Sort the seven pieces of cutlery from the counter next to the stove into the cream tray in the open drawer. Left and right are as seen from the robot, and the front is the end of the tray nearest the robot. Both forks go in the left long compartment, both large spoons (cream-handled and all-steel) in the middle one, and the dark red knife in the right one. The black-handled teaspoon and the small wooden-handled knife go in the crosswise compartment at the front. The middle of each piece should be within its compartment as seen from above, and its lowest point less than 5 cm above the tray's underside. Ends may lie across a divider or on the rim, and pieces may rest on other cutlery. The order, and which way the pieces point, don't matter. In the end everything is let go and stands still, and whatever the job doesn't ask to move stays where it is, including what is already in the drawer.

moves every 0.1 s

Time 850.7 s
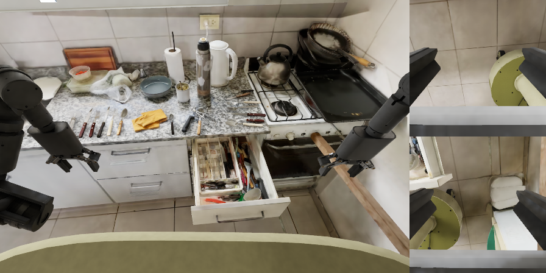C548 R608642333501600499600499495079e632604292 L399642338501600498600499502079e380607297 E500548

R500500500500486500460 B500500501
R497500501500471501460
R497500501500468501460
R497499501500469502473e523483497
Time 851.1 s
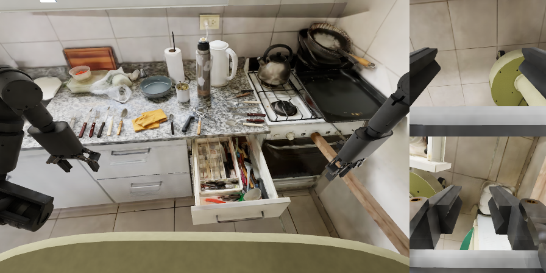C548 R609642334501600498593500536026e636601292 L399642338501600498600499502079e380607297 E500548

R497499501500469502492e524481497
R498499501501468501500
R497500501501483501500
R496500500
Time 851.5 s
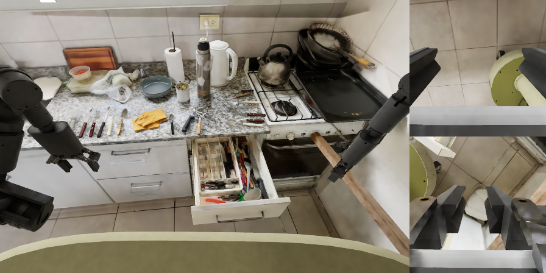C548 R609641334501600499576500565022e642596291 L399642338501600498600499502079e380607297 E500548

R496499500
R496499501
R496500501
R497500501
R497500501
R496500500
R496500500
R496499501
R496499501
R496500501
R496500501
R497500500 B502497506
R496500500 B504494512
R496500500 B506491516
R496499501 B508488519
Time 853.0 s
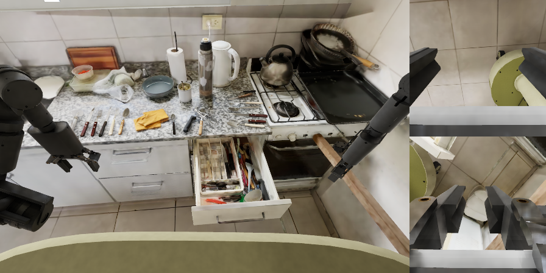C548 R609641334501600499576500565022e642596292 L398642338501600498600499502079e380607297 E500548

R496499501 B509488520
R496500501 B509487520
R496500500 B509487521
R497500500 B508487521
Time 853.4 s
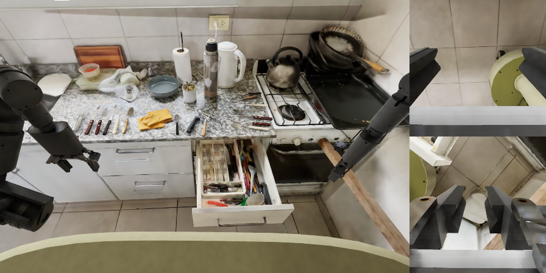C548 R609641336501600499576500565022e643595293 L399642340501600498600499502079e381606298 E500548

R497500501 B508488521
R496499501 B508488521
R496499501 B508488521
R496500500 B508488521
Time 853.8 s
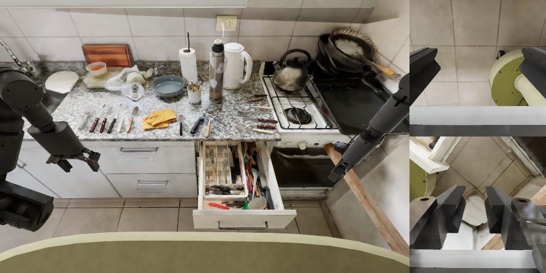C548 R604641333501600499576500565022e638596290 L394642337501600498600499502079e376607296 E500548

R496500500 B509487521
R496500501 B509487520
R496500501 B509487520
R496499501 B508487521
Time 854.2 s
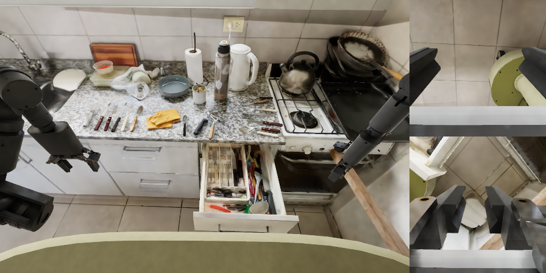C549 R607641329501600499576500565022e640596286 L396642333501600498600499502079e378607291 E500548

R497499501 B508488521
R496500500 B508488521
R496500500 B508488521
R496500501 B508487521
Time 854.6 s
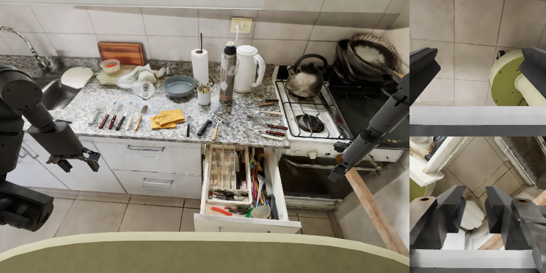C548 R606644335501600499575500566022e640599292 L396645336501600498600499503079e378610295 E500548

R496500501 B508487521
R497500500 B508487520
R497500500 B509487520
R496499501 B509488520
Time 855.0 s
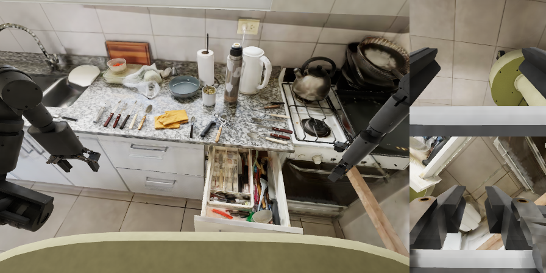C548 R607642335501600499576500565022e641597292 L397643338501600498600499502079e378608297 E500548

R496499501 B509488521
R496500501 B508488521
R496500501 B508487521
R496500500 B508487521
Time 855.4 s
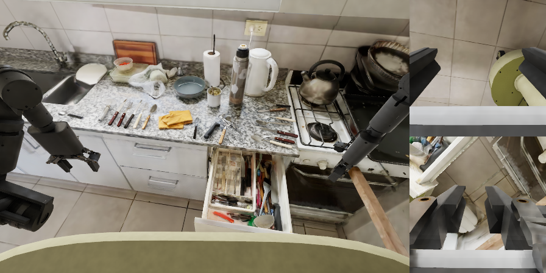C548 R607643332501600499576500565022e640598289 L396645337501600498600499502079e378609296 E500548

R496500500 B508487521
R497499501 B508487521
R497499501 B508487521
R496500500 B508487520
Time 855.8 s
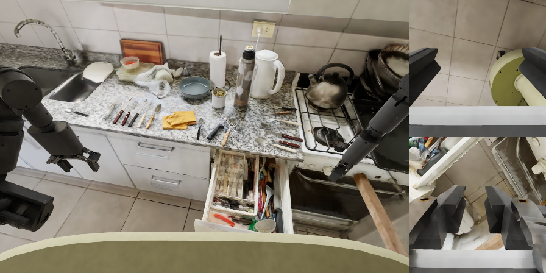C548 R604643332501600499575500566022e637597289 L393644334501600498600499503079e375608292 E500548

R496500500 B508487520
R496500501 B508488521
R496500501 B508488521
R496499500 B508488521
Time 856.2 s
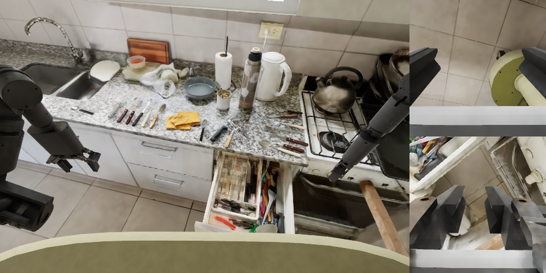C549 R610645333501600499576500565022e643600289 L400646338501600498600499501079e381611297 E500548

R496499501 B508487521
R497500501 B508487521
R497500500 B508487521
R496500500 B508487520
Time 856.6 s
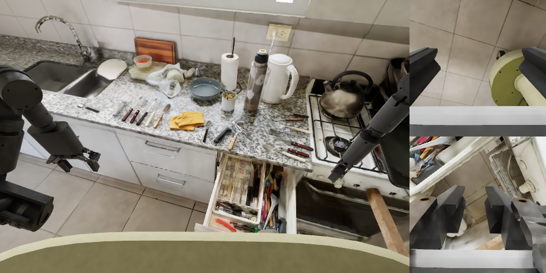C548 R608644340501600499575500566022e642598297 L397645341501600498600499503079e379609299 E500548

R496500501 B508487520
R496499501 B508487520
R496499500 B508487521
R496500501 B508488521
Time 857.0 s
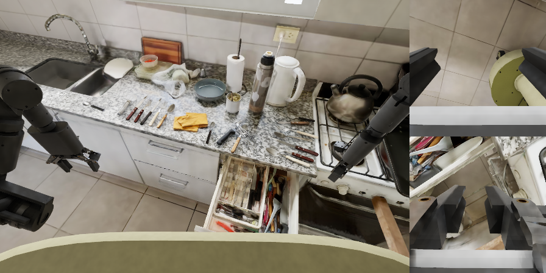C549 R608644334501600499575500566022e642599291 L398645335501600498600499503079e380610293 E500548

R496500501 B508488521
R496500500 B508488521
R496500500 B508487521
R497500501 B508487521
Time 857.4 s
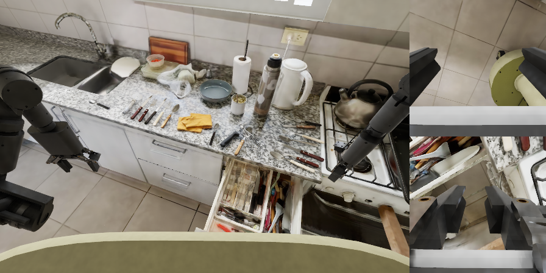C548 R608647332501600499575500566022e642602290 L398648335501600498600499503079e380613293 E500548

R497499501 B508487521
R496499501 B508487521
R496500501 B508487521
R496500500 B508487520
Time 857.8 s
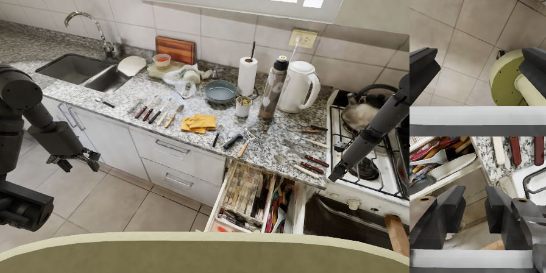C549 R607647334501600499576500565022e641602291 L397648338501600498600499502079e378613296 E500548

R496500500 B508487520
R496500501 B508487520
R497499501 B507487521
R497499500 B507487521
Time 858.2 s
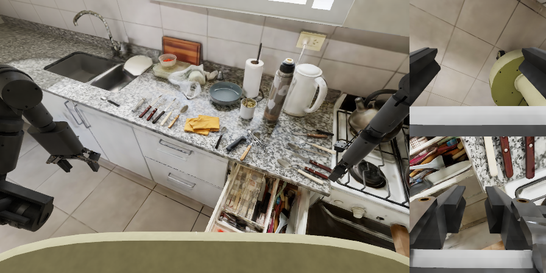C549 R609643331501600499576500565022e643597288 L399644336501600498600499502079e380608294 E500548

R496500500 B507488521
R496500501 B508488521
R496500501 B508488521
R496500501 B508487521
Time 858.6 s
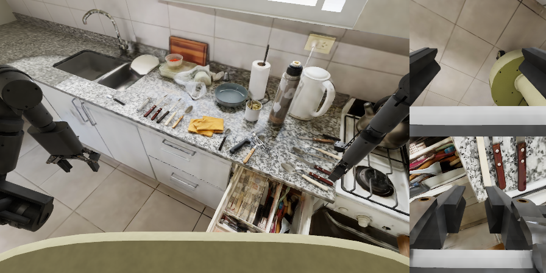C548 R606647337501600499575500566022e640602294 L395648338501600498600499503079e378613297 E500548

R496499501 B508487521
R496499500 B508487521
R496500500 B508487520
R497500501 B507487520
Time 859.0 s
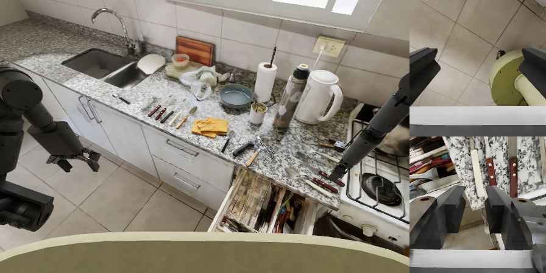C548 R606642334501600499576500565022e639596291 L396643339501600498600499502079e377607298 E500548

R497500501 B507487521
R496499501 B507487521
R496499500 B508487521
R496500500 B508487521
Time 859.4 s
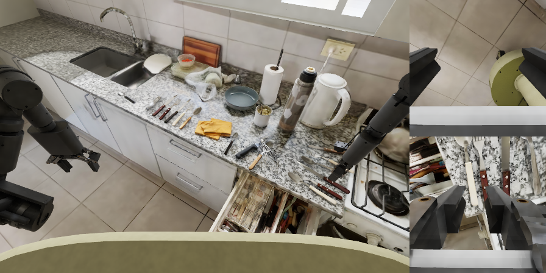C549 R604643331501600499576500565022e638598288 L394644334501600498600499502079e376609292 E500548

R496500501 B508487521
R496500501 B508487521
R496500501 B507487521
R496500500 B507487520
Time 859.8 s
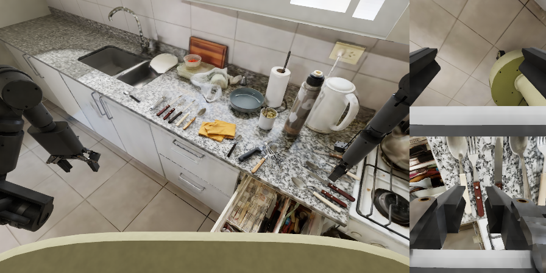C548 R609646332501600499576500565022e643600289 L399647336501600498600499502079e381612294 E500548

R496499500 B507487520
R498500501 B508487521
B508487521
R498500500 B508487521
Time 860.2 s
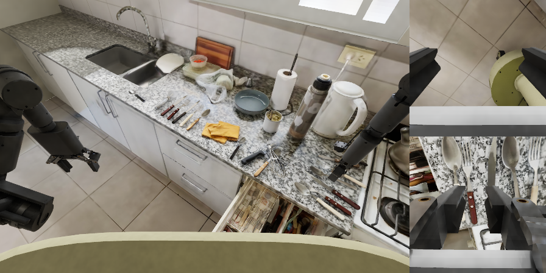C549 R609644331501600499577500564022e642599287 L398645338501600498600499500079e379610297 E500548

R498500500 B507487521
R498499500 B505491515
R497499500 B503494509
R497500501
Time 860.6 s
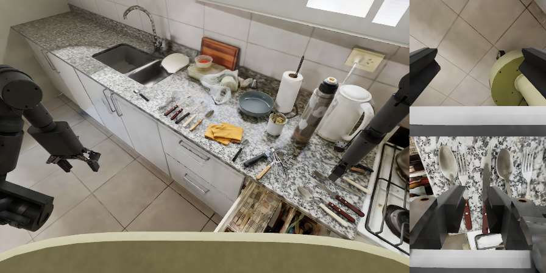C549 R611642329501600499576500565022e644597286 L401643334501600498600499501079e382608293 E500548

R498500501
hold
R498500500
R497500500
R501504500e505499497
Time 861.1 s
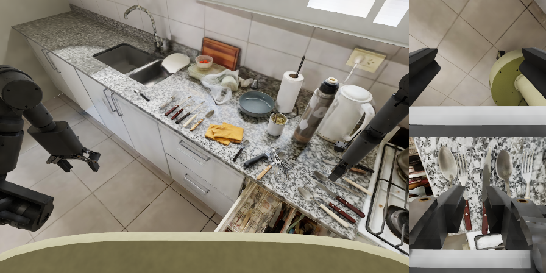C549 R611642329501600499576500565022e646596285 L401643334501600498600499501079e382608293 E500548

R511514500501499500500e520495486
R522525496502499499500e535489474
R528531488e543483466
R528532481e542479463
